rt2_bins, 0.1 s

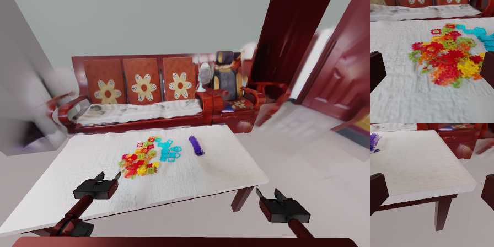R 416 -425 127, 92 -1 -39, -1 -100 0, 92. L 495 421 148, 93 -1 -36, -1 -100 1, 92. Base. Camera 88 0 793, 81 0 -58, 0 -100 0

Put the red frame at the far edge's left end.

0 128 128 128 128 128 128 1 128 128 128 128 128 128 1 132 127 127
